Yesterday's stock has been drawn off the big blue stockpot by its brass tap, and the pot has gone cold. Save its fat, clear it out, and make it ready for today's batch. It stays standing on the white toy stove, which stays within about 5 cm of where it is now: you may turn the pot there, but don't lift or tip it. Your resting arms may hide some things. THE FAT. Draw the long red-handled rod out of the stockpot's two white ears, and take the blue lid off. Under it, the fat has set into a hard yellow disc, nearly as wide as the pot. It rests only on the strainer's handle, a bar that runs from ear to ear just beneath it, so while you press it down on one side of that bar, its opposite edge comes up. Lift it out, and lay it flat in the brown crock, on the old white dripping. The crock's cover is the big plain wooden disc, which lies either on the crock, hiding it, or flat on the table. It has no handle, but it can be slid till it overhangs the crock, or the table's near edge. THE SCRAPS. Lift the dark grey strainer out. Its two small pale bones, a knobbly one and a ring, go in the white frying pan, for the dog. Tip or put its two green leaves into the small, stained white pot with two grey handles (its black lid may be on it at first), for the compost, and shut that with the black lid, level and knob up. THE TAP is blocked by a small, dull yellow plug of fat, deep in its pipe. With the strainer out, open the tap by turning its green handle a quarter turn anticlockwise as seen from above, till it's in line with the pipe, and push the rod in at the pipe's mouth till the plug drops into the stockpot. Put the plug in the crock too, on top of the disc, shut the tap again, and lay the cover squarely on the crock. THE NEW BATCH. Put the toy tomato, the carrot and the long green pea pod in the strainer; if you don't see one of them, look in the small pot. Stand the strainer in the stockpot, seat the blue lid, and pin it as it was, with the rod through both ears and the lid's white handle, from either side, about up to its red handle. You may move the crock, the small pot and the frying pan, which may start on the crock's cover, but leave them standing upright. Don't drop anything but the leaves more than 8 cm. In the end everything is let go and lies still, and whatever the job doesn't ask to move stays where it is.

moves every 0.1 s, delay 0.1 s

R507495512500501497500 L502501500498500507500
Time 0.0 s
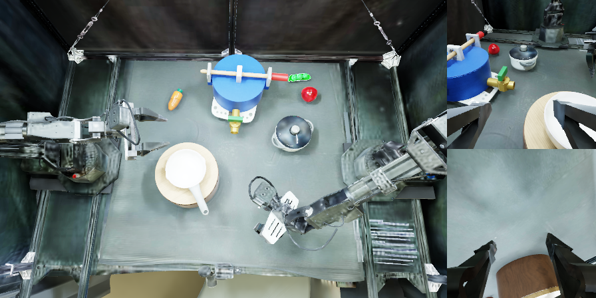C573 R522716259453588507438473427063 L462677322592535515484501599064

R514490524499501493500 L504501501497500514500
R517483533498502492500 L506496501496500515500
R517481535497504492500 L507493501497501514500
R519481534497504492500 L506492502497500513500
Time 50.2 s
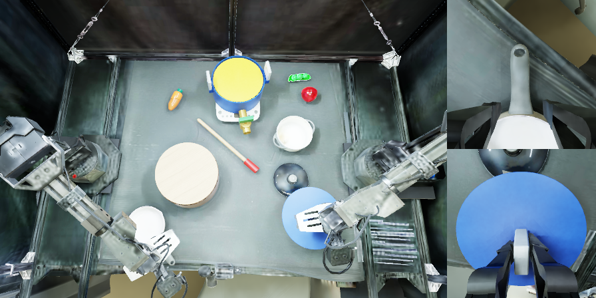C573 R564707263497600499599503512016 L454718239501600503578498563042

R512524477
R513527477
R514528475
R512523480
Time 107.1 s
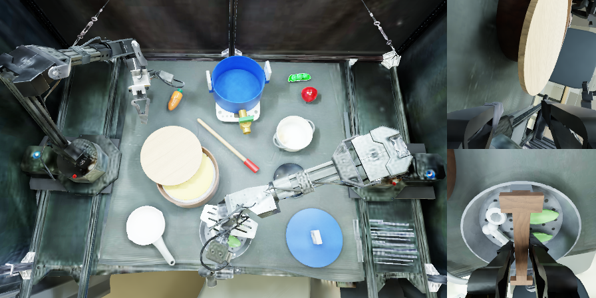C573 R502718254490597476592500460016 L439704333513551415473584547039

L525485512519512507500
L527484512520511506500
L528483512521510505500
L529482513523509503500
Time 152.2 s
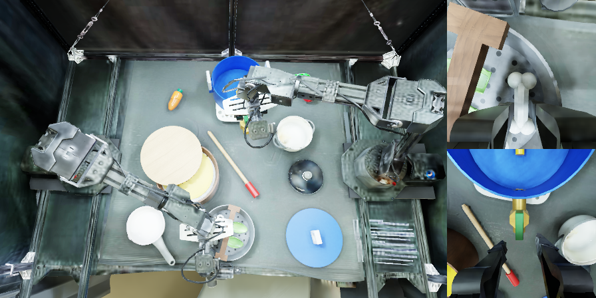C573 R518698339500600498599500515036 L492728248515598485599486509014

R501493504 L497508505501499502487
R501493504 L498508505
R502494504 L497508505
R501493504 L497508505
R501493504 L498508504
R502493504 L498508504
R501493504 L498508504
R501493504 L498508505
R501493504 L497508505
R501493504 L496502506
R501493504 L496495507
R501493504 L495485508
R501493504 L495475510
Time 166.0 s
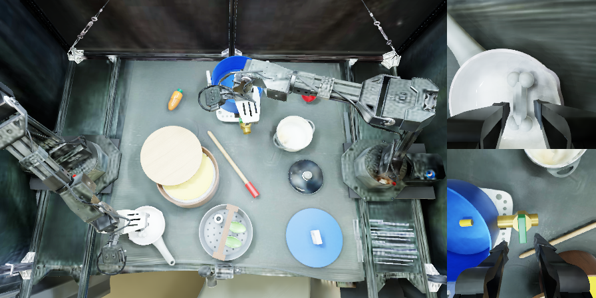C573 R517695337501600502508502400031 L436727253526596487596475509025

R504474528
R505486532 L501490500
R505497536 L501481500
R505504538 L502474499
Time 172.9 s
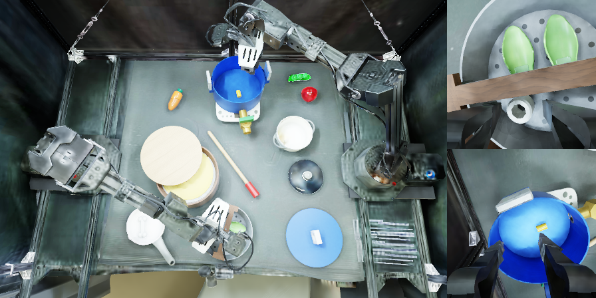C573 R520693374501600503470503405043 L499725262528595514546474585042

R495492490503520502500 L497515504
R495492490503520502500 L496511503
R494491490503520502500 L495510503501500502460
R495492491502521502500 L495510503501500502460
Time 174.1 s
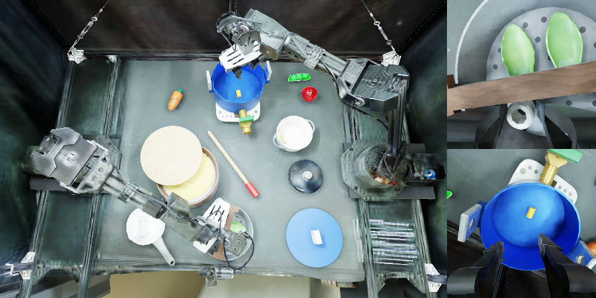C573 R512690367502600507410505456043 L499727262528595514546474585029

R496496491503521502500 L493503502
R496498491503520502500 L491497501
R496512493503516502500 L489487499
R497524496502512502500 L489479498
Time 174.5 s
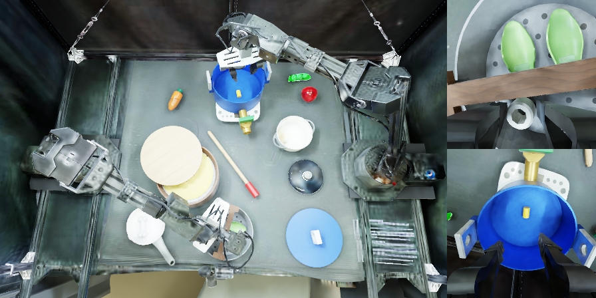C573 R510691366502600508402504481043 L498727262527595514545474585029

R498533499502506501500 L490468496
R499536501502502501500 L491461495
R500527501 L495469494
R501523500 L488473489500499500490
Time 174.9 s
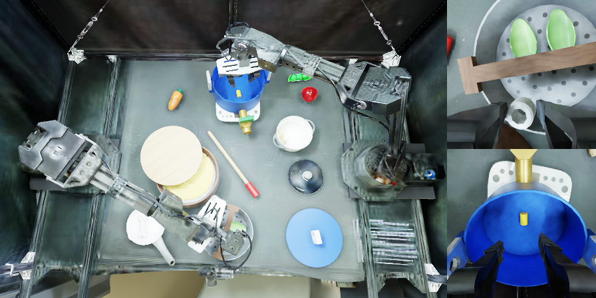C573 R509701366501600510401502489043 L496717263525596515545475586029

R501523501 L480474483500496500490
R501521500 L480476482499496500490
R502514500 L474485480499494501490
R503508500 L467493481499492501490
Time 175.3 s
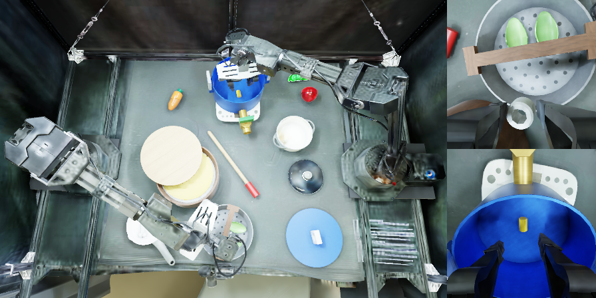C573 R509707366500599510401501489043 L490709259524596516540475588029

R502505500 L461498479499491501490
R502505500 L470500485500495501490
R502505500 L468502491501494502490
R502504500 L462502496501492502490
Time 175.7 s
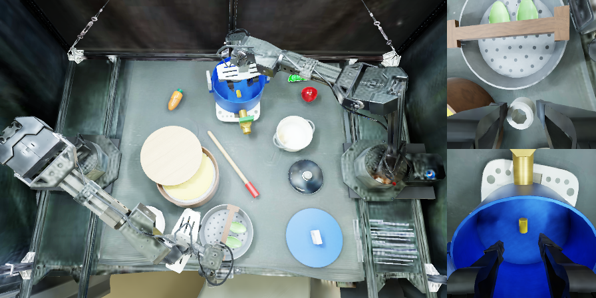C573 R509707366500599510401501489043 L480708253522596517530477592029

R502504500 L456502497501490501490
R502504500 L467502496501495501490
R502503500 L467506502502494501490
R501502499 L463510508502491501490
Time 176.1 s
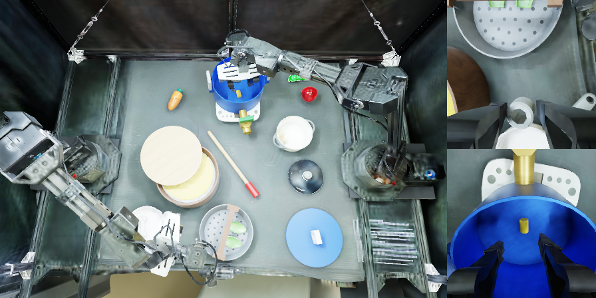C573 R509708366501599510401502489043 L468708253520596519519477595029

L457512510503490501490
L468509506502495501490
L471514510502495501490
L470518515503493500490
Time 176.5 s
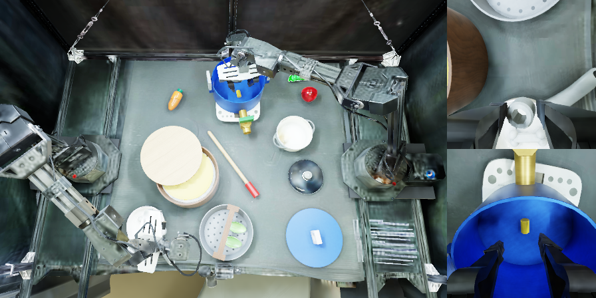C573 R509708366501599511401502489043 L457710256518596521508477597029

L467521517503492500490
L474517512503495501490
L483519508502498501490
L488522507
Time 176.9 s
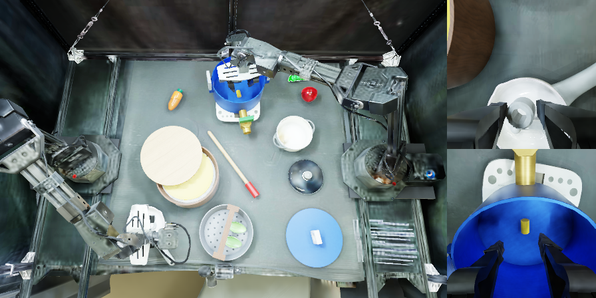C573 R509708366501599511401502489043 L448715260517596524498476597029

L490523506503500501490
L490522506503500501490
L491517505503500502490
L493516504503501502490
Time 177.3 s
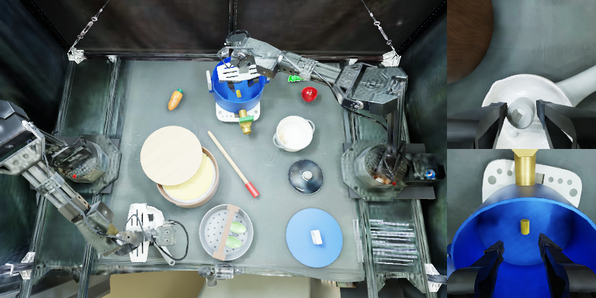C573 R509708366501599511401503489043 L447719261517596523496477597029

L493516505504501503490
L493517505504501503490
L494517505504501502490
L494517505503501502490
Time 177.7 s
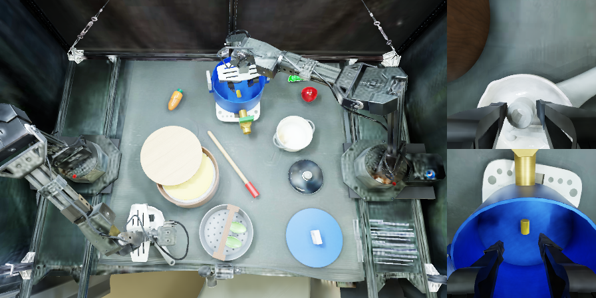C573 R509708366501599511401503489043 L447722261517596523496477597029

L493516505503502502490
L493513505503501503490
L493510505504501502490
L493509505504501502490
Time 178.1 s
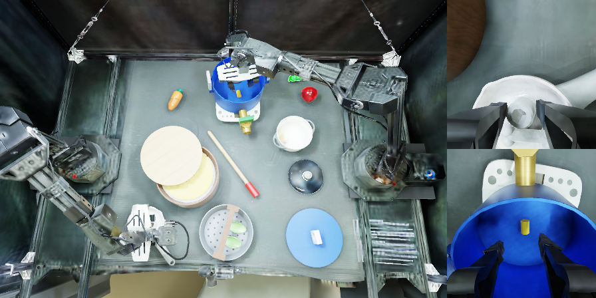C573 R509708366501599511401503489043 L447724261517596523496477597029

L493508505503501502490
L494508505503501503490
L494508505503501503490
L494508505503501502490
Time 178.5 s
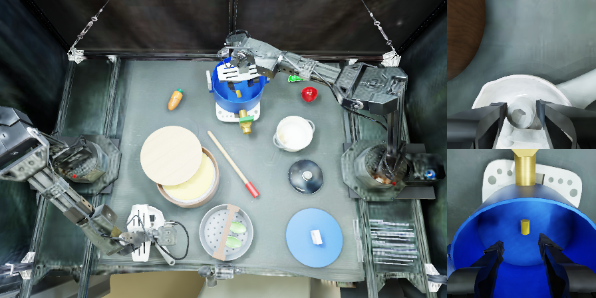C573 R509709366501599511401503489043 L446725261517596523496477597029

L494508505503501502490
L494507506504501502490
L494507506504501503490
L494508505503501503490
L494508505503501503490
L495508505503501502490
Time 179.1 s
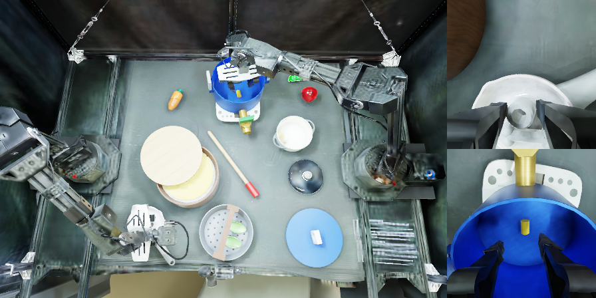C573 R509709366501599511401503489043 L446725261517596523496477597029

L494508505503501502490
L494508505503501502490
L494507506504501503490
L494507505504501503490
L494508505503501503490
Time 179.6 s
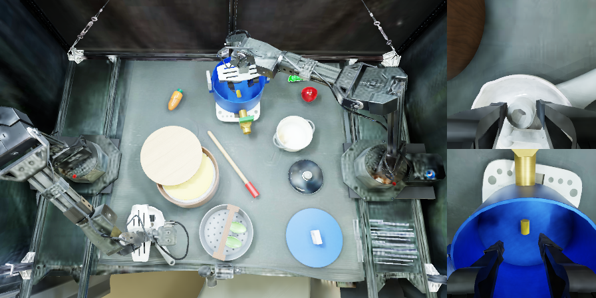C573 R509709366501599511401503489043 L446725261517596523496477597029

L495507505503501502490
L495507505503501502490
L495507505503501502490
L495507505503501502490
L495507505503502502490
L495507505503501502490
L494507505503501502490
R498511499 L494505505503501502490
R497522500 L494503505503501502490
R497526500 L494503505503501502514
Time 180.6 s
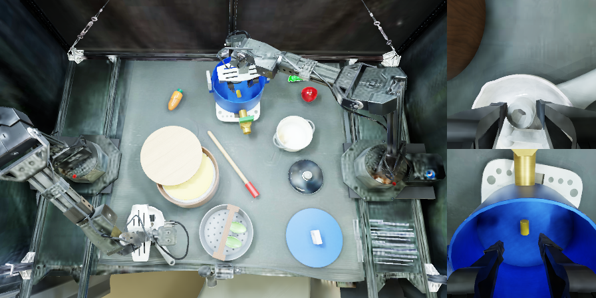C573 R509710366501599511401502489043 L446725261517596523496477597029

R498526501 L495503504503501502513
R499520501 L495503504502501502511
R500515501 L495503503502501502500
R500512501 L496494503502502502500
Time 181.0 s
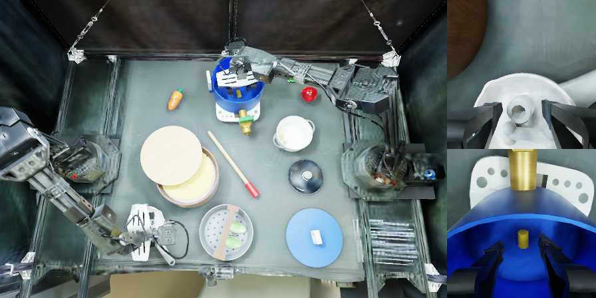C573 R508718366501599511401503489043 L446725261517596524496476597040

R500511501 L496485503502502502500
R501507501 L497477502
R501506501 L497474501
R502506500499501499460 L497477501
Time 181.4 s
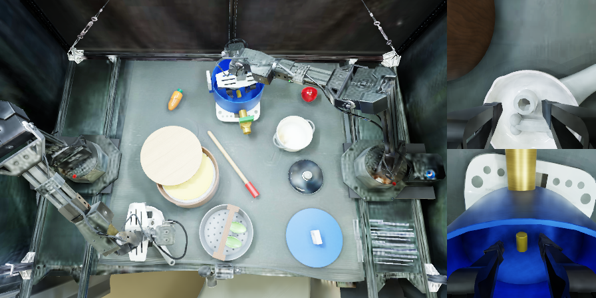C573 R508720367501599511401502488043 L446719262516596525497476597040

R502506499499501499460 L498481501
R503506500499501499470 L498490500
R504506500499501498488 L498497501
R504506500499501498488 L498501501
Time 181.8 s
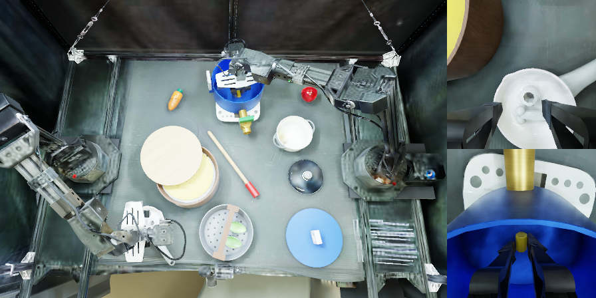C573 R508720367500599511401502488013 L446712262516596525496476597040

R503506500499501499488 L498502500
R503506500 L498502500
R503506500 L498502500
R503506500 L498502500
R504506500 L498502500
R504492499 L498502500
R504477497 L499502500
R503463497 L499502500
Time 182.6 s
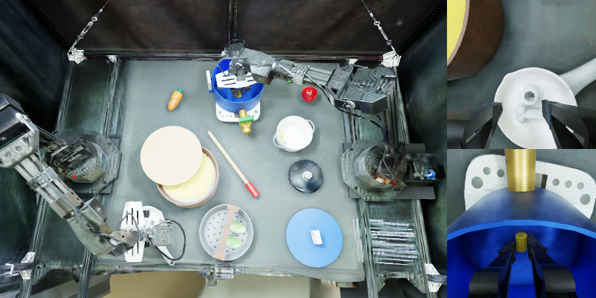C573 R509719366502599510401503489013 L445712262516596525497475597040

R499450498
R497452499 L499502501
R497453499
R497450497
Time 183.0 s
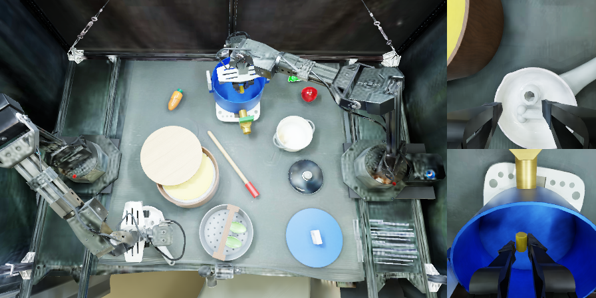C573 R510708365504600509401505490013 L445712262516596525497475597040

R497453497 L499502500
R494457488501497503490
R491458480501496502490
R491465481501496502490
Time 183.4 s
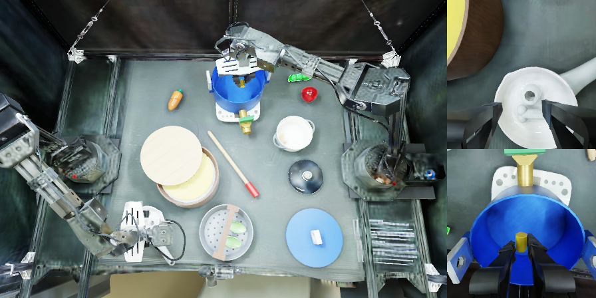C573 R509697363504600509401505489013 L445712262516595525498475597040

R488478474501495503490
R486488469501494503490
R484493463501493502490
R487494469501494502490
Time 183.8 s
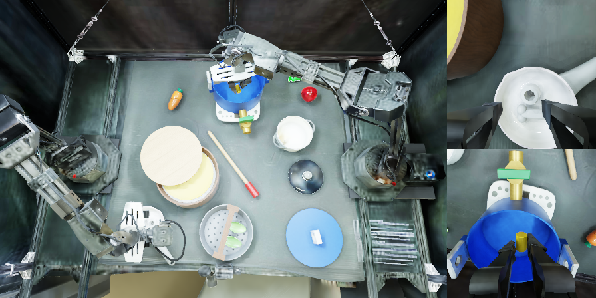C573 R505692354503600509402504483013 L445713262516595525498475597040

R488495470501495502490
R487496469501495502490
R486497464501494502490
R488496470500494502490
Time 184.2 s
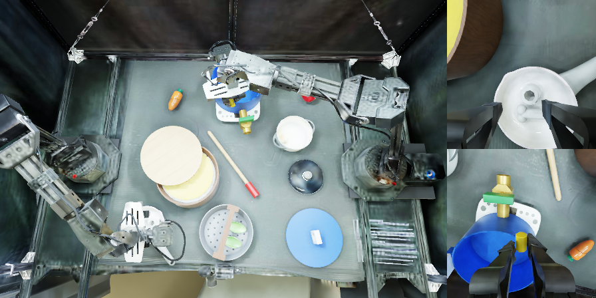C573 R501693343502599510403504476013 L445713262515595526498475597040

R488497469500494502490
R488498468500495501490
R485500464500494501490
R487500469500494501490
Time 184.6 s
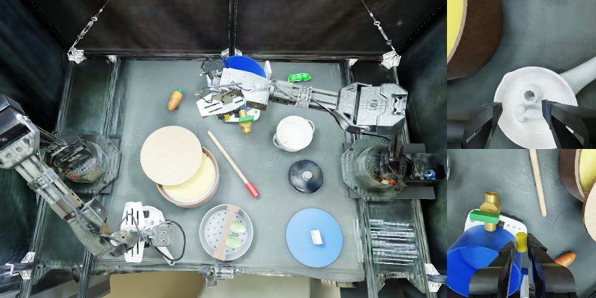C573 R497693332501599510405504469013 L445713262515595525498475597040

R486500470500494501490
R485500469500495501490
R483502465500494501490
R486501469501495501490
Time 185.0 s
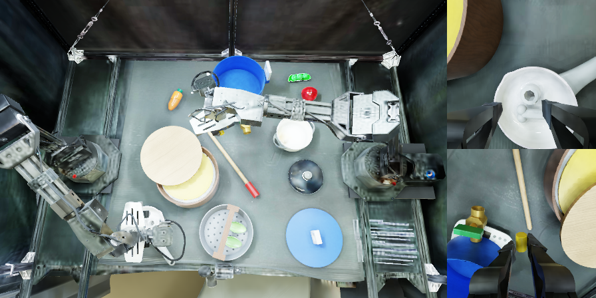C573 R492695320500600510408504462013 L445713262515595525498475597040

R486501469500495501490
R485500468500494501490
R484502464500493501490
R487500470500495501490
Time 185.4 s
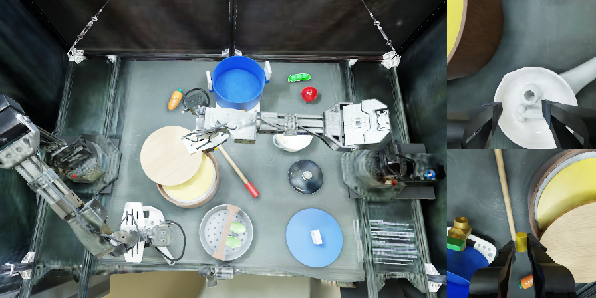C573 R488696309499599510411504455013 L445713262515595525498475597040

R487500469500495501490
R485500468500495501490
R483501462500494502490
R487500470500495502490
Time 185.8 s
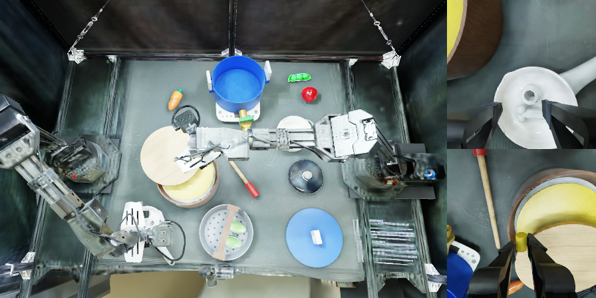C573 R483698298499599510414504449013 L445713262515595525498475597040

R487502470500495501490
R487505471500495501490
R487506470500495501490
R491502477500496502490
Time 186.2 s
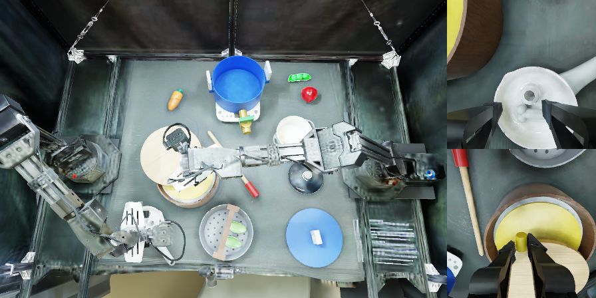C573 R479700288498599510418504443013 L445713262515595525498475597040

R495506487
R496510497
R497513500
R499511500
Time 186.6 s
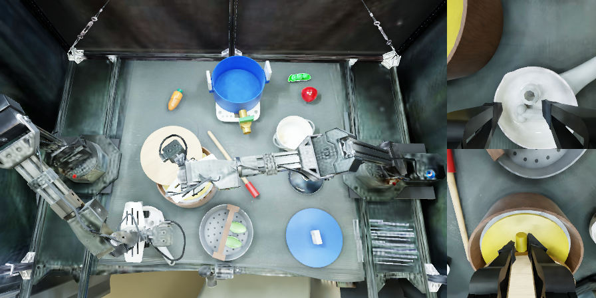C573 R477704283497599510420503441013 L445713262516595526498475597040

R499508501
R499507500
R500507501
R500507501
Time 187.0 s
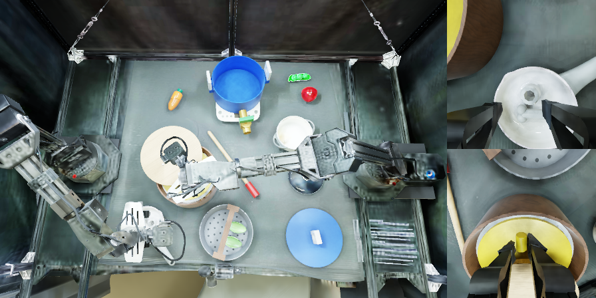C573 R477708283497599510419503441013 L445713262516595525498475597040

R500507500
R499505500
hold
hold
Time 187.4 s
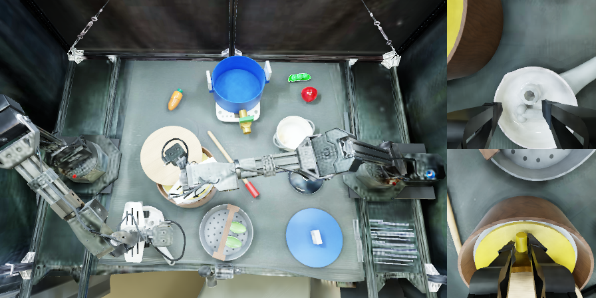C573 R477711283497599510419503441013 L445713262516595525498475597040

hold
R500498501
hold
R500498500
R500498501
R500497501
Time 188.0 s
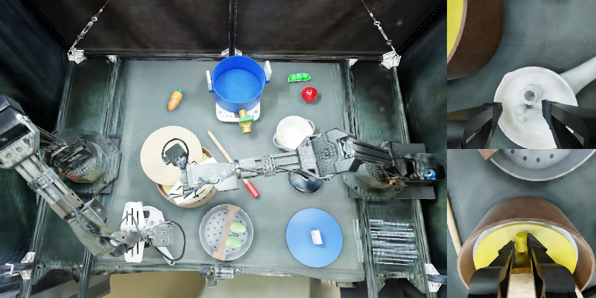C573 R477711283497599510419503441013 L445713262516595525498475597040

R499496500
R499496500
R499496501
R499496501
R499496500
R499496500
R499496500
R499496500
R499496501
R499496501
R499496500
R499496500
R499496500
R499496500
R499496500
R499496500
R499496500
R499496500500499500516
R499496500500499501516
R499498501500500501512
hold
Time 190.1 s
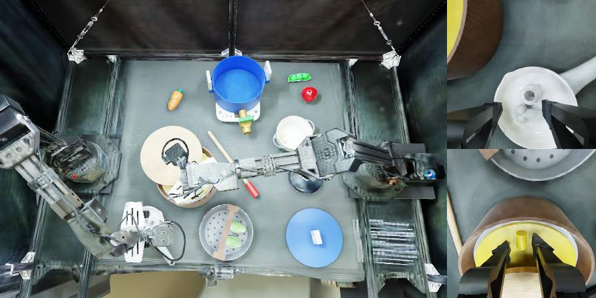C573 R477711283497599510419503441026 L445713262516595525498475597040

hold
hold
hold
hold
hold
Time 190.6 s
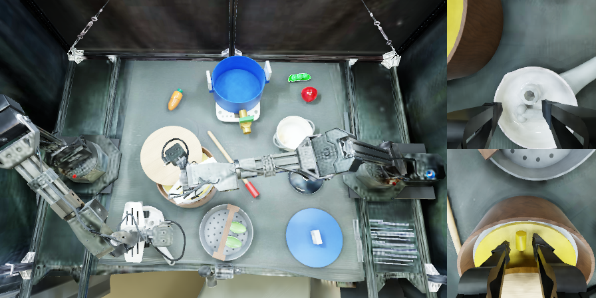C573 R477711283497599510419503441027 L445713262516595525498475597040

R500485500
R500472500
R500461497499501501512
R501457495499503501512
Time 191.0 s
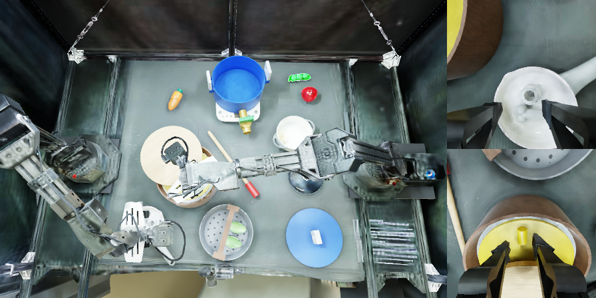C573 R478706283497599510419504442030 L445713262516595525498475597040

R506471487498510501507
R512487478497516500500
R516497470496518500500
R517499468496519500500
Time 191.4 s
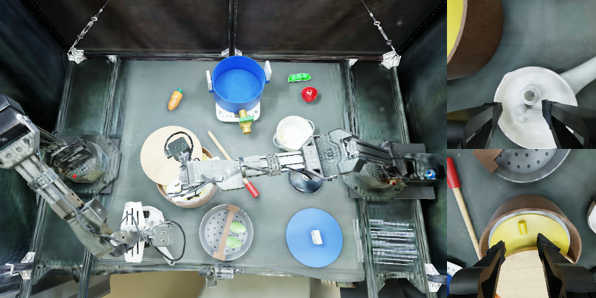C573 R480698280498600509411502455039 L445713262516595525498475597040

R518501469497519500500
R518502470497519499500
R518503471497519499500
R518503471497519499500
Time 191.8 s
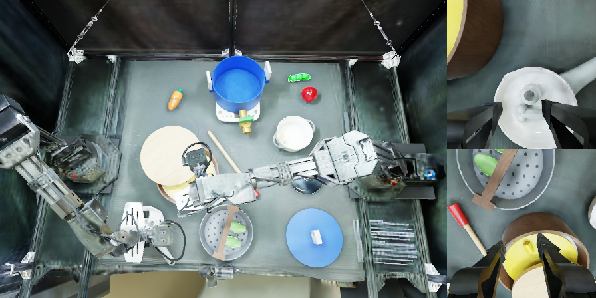C573 R485698271500600506402501480039 L445713262516595525498475597040

R517502472497520499500
R518503471497519499500
R518504471497519499500
R518504471498519498500
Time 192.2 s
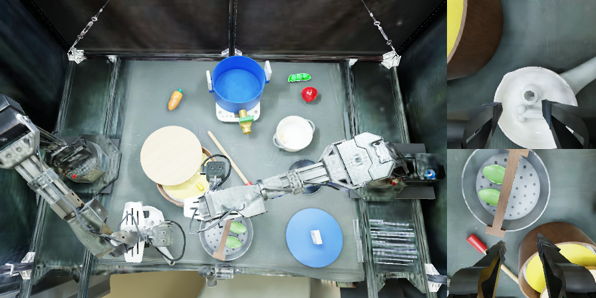C573 R490698262501600502400501507039 L445713262516595525498475597040

R518507471498519498500 L500488508500502502522
R519510472498519498500 L499477516500505504522
R514515480498512498500 L499467522499506505513
R508517489499505498500 L499463523498506505500
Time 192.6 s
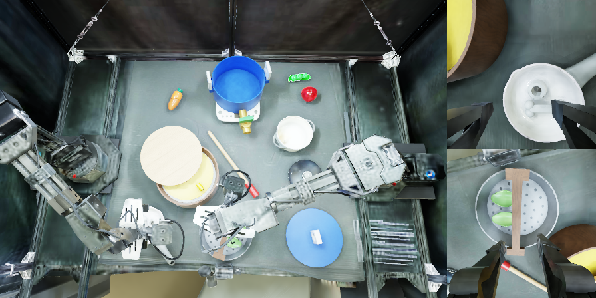C573 R495700254503600500405503531039 L445708265513596526504474596061

R504519495 L499463523498506505500
R502514497 L498463523499506506500
R503510498 L498463524499506506500
R503508498 L498464525499506506500
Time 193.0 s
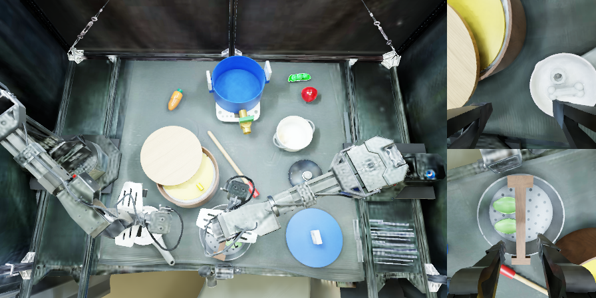C573 R496704253502600499406503534039 L444696272509597524515475596062

R503508498 L499476516498503503500
R503507498 L499479520498503503500
R503507498 L498478525498506504500
R503506498 L498474533498507505500
